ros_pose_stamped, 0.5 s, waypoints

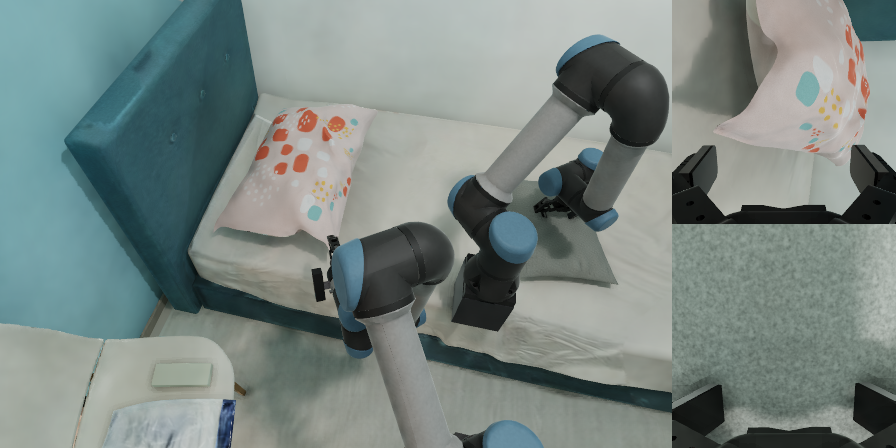R -234 -602 472, 0 0 -100, -99 -16 0, 85. L 454 -228 595, 40 -83 -38, 16 -34 93, 85. Camera 275 479 1679, 14 -59 -80, -97 -23 0
right_pose: {position: {x: -0.2335, y: -0.6022, z: 0.4724}, orientation: {x: 0.760, y: -0.650, z: 0.001, w: 0.001}}
right_gripper: {position: 0.0849}
left_pose: {position: {x: 0.4545, y: -0.2278, z: 0.5951}, orientation: {x: 0.809, y: 0.185, z: 0.125, w: 0.544}}
left_gripper: {position: 0.0849}

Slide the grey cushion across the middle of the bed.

right_pose: {position: {x: -0.1897, y: -0.6133, z: 0.4711}, orientation: {x: 0.752, y: -0.659, z: 0.000, w: 0.000}}
right_gripper: {position: 0.0850}
left_pose: {position: {x: 0.4544, y: -0.2280, z: 0.5948}, orientation: {x: 0.808, y: 0.185, z: 0.125, w: 0.545}}
left_gripper: {position: 0.0850}
